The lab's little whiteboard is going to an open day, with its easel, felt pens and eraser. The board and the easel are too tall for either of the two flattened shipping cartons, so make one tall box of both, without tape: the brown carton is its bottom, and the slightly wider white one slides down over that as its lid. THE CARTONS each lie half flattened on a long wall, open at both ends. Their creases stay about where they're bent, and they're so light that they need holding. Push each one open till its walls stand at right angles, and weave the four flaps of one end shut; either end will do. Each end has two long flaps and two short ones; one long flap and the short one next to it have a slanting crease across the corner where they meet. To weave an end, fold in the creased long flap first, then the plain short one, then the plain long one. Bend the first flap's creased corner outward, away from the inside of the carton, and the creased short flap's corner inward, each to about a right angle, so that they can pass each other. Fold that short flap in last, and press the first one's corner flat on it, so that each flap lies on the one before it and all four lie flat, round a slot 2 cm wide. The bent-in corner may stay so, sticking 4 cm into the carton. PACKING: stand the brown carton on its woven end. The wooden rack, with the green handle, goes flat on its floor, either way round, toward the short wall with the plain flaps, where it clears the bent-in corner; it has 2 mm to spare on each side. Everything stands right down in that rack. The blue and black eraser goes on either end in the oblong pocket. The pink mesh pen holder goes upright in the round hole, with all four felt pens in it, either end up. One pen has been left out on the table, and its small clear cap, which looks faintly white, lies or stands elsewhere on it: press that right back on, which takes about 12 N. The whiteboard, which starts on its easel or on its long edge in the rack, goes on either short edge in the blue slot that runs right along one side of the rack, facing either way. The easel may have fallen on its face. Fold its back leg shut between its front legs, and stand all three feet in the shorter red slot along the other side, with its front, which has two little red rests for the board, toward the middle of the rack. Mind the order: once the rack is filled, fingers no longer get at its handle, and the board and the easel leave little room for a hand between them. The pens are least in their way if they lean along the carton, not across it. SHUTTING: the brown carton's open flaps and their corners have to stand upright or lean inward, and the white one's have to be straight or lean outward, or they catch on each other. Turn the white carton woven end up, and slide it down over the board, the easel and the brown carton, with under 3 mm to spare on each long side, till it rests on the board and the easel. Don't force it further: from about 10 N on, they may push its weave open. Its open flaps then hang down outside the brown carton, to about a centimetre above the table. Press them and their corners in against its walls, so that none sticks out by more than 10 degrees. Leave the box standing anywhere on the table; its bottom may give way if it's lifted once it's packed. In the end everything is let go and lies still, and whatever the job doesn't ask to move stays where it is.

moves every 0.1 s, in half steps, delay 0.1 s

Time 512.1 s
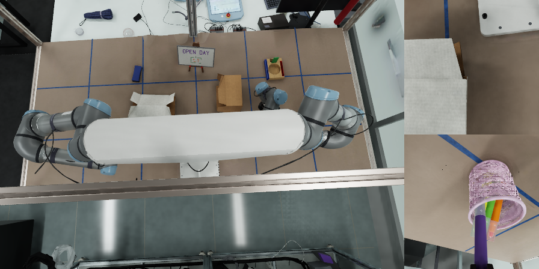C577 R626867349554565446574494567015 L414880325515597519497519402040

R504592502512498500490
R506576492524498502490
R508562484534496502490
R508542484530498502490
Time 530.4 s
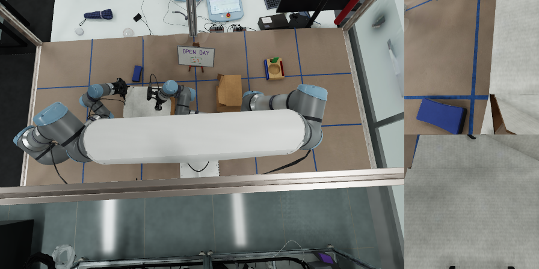C577 R420873390456590501502499600060 L369882423534582546510546412000

R502504498 L504524470
R502504498 L504516480
R502504498 L492482472478508490500
R502504498 L482448462458516480500
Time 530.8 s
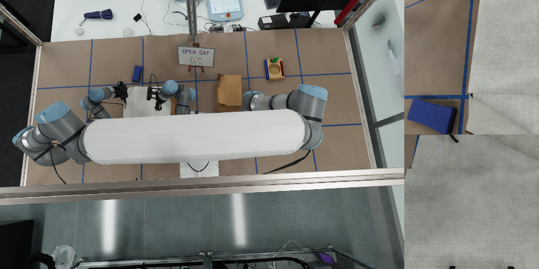C577 R420873390456590501502499600060 L370885420534582546510545411000

R502504498 L482420464440524470500
R502504498 L486402472426528464500
R502504498 L500400480428528464500
R502504498 L512402486434524466500
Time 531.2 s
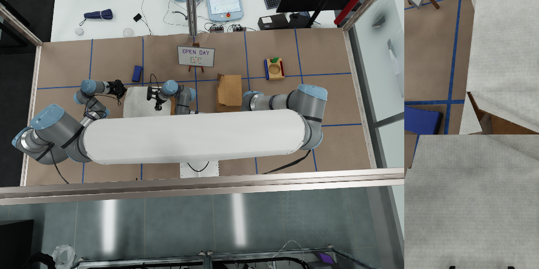C577 R420873390456590501502499600060 L368876416547586520504520402000

R502504498 L526420488452518476500
R502504498 L536440490470510484500
R502504498 L544458488482506492500
R502504498 L548472486492502496500
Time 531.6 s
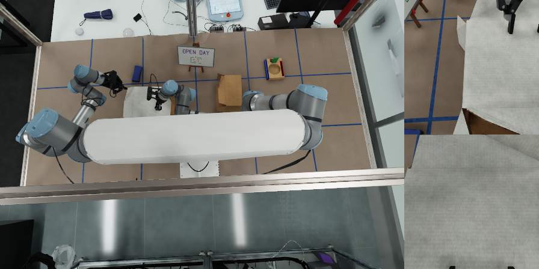C577 R420873390456590501502499600060 L371867414556583500498501400000

R502504498 L550482482
R502504498 L554490478
R502504498 L540496482
R502504498 L528500486
